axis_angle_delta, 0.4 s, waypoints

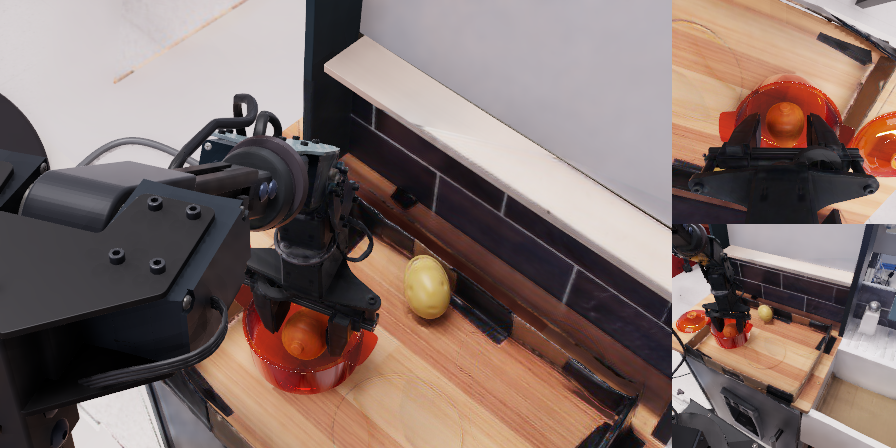R 244 140 35, 1 0 -100, -39 92 0, 38. Camera 12 -132 597, 43 45 -79, 73 -69 0

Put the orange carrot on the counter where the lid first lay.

position: -0.1 0.0 -0.6; rotation: -0.50 0.86 -0.10 0.5; gripper: 1.5
